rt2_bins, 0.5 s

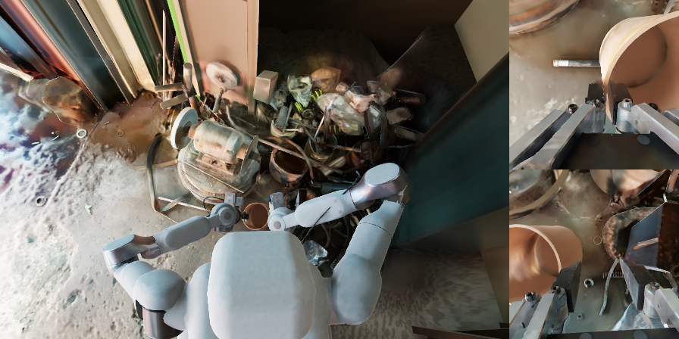R 365 -122 240, 40 -9 -91, 12 -98 15, 44. L 362 33 146, 24 -25 -94, -15 -97 22, 5. Camera 10 18 1503, 39 -3 -92, -3 -100 2

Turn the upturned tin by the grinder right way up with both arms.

0 130 149 110 128 128 128 144 135 116 125 123 154 162 255
